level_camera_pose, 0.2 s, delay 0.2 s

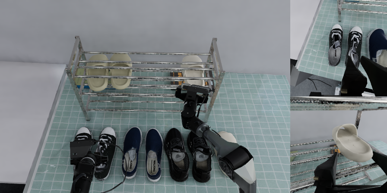R 228 898 729, 26 27 93, 96 -2 -26, 99. L -230 963 414, -12 81 58, 99 7 11, 32. Camera 1126, 0 80 61, 100 0 0
R557724432526527593596498474099 L442741354488581558599507511032

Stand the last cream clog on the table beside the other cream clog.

R559724435512528595599499488100
